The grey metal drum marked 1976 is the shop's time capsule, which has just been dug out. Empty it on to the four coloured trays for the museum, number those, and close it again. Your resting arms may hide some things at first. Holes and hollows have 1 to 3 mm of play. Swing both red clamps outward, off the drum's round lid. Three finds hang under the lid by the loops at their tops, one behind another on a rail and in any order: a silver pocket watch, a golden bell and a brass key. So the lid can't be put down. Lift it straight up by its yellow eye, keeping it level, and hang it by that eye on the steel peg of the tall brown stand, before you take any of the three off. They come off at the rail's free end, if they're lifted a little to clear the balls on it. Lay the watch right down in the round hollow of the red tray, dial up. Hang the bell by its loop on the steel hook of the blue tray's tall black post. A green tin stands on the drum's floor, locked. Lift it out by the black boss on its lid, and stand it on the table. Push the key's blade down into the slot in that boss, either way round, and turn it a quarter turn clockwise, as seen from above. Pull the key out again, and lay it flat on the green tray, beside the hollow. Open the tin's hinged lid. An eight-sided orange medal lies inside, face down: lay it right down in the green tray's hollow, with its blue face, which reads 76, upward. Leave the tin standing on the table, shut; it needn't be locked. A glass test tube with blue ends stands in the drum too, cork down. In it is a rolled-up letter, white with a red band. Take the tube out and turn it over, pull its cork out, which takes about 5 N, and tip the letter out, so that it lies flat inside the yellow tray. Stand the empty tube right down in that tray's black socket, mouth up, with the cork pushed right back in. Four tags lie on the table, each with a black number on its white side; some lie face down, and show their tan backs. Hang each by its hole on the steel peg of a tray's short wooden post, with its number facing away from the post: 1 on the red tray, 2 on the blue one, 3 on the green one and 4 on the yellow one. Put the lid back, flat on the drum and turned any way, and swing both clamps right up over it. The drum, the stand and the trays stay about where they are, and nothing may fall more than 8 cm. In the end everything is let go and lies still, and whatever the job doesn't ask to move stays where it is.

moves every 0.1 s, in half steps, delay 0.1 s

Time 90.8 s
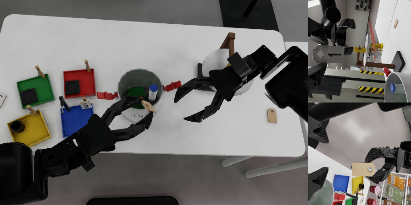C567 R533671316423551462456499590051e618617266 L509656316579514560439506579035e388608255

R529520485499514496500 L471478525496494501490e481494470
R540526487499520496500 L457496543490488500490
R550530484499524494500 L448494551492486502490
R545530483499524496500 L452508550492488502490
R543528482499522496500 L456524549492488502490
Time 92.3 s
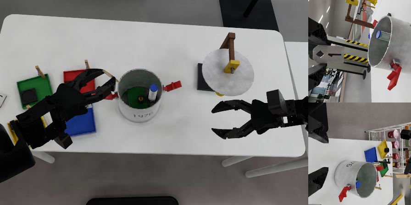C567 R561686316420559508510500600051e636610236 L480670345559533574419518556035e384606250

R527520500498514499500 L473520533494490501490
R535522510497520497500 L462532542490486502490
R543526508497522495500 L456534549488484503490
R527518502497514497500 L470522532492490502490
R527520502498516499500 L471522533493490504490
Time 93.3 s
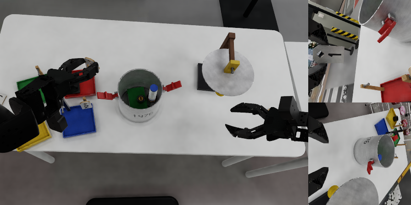C567 R577694322430563532542501591051e638608228 L463685363540549578408523533035e390607258

R547528508497524495500 L463552535484480504490
R545528508495524497500 L474558518484480504490
R543528508495524497500 L484564504484480504490
R545530508495524495500 L494572491484480502490
R545528508495524497500 L496570491486480503490
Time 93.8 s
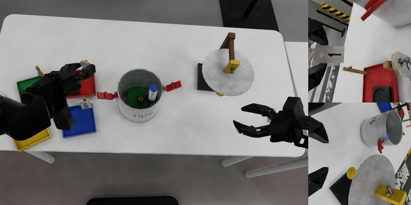C567 R588700326440566545561501579051e639608226 L457701367525561575404523513035e395612264

R543526508495524497500 L497570486484482504490
R545528506495524497500 L499570486484482504490
R529518501497514497500 L499544494492488502490
R540524505495520497500 L497534513494490499490e521526511
R555532514495532497500 L488536536492488502490
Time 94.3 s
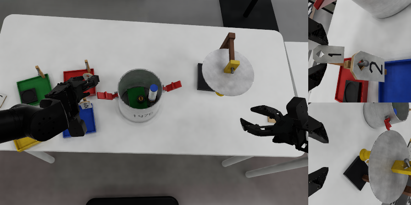C567 R598705329452569555576501565051e639608225 L457717364513570570402521497035e402618269

R538528505495520497500 L492524528494492501490
R536528504495520497500 L495506514
R553532514495530497500 L497500503
R538526505493520497500
R539526507493520497500
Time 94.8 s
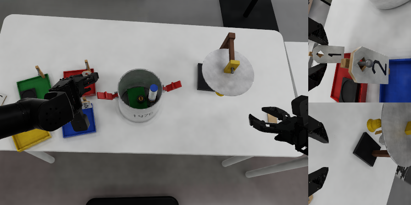C567 R611711333468572562589501545051e639609227 L455721368509572569402520491035e406621271

R553528516495532497500
R537522510498522499500
R538524505496520499500
R557528514493530497500
R541520507495520497500
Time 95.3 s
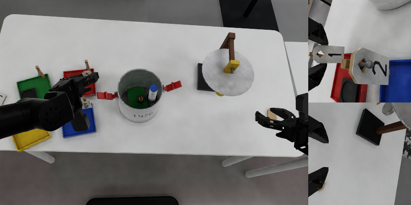C567 R622716337484574565597501523051e638611230 L455721368509572569402520491035e406621271

R541518507496520499500
R558522513494532501500
R541518509496520499500
R539518507496518499500
R547522509494526499500
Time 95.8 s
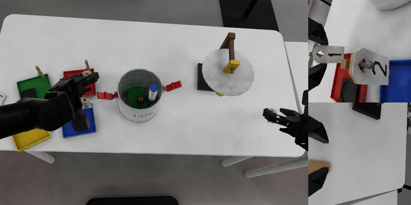C567 R634720340498577564600501502051e636613234 L455721368509572569402520491035e406621271

R543518508496522499500e493524512
R524524505498512499500e494526508
R512534499498506500500
R505534497
R506524499500502500500
